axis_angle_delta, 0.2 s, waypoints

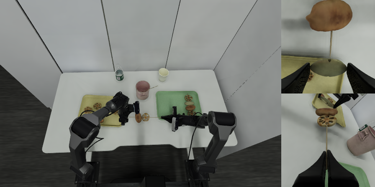R 294 -135 66, 31 86 -40, 81 -2 59, 1. L 302 106 71, 0 -1 -100, -100 1 0, 68. Camera -96 30 1034, 50 -2 -86, -2 -100 2

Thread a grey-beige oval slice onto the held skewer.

right position: 0.0 0.0 0.0; rotation: 0.29 0.42 -0.86 0.1; gripper: 0.0
left position: 0.0 -0.5 0.0; rotation: 0.35 0.92 0.19 0.7; gripper: 6.6
